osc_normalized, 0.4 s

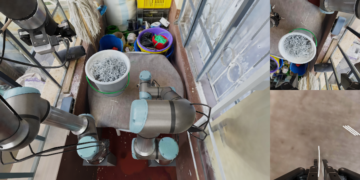R 412 -105 33, 0 0 -100, -100 -6 0, 12. L 275 237 718, 47 16 -87, -34 94 0, 87. Camera -135 -47 1064, 52 1 -86, 1 -100 -1

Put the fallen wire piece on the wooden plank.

[0.002, 0.000, -0.051, 0.000, 0.000, 0.000, 0.72, 0.000, 0.000, 0.000, 0.000, 0.000, 0.000, -0.99]
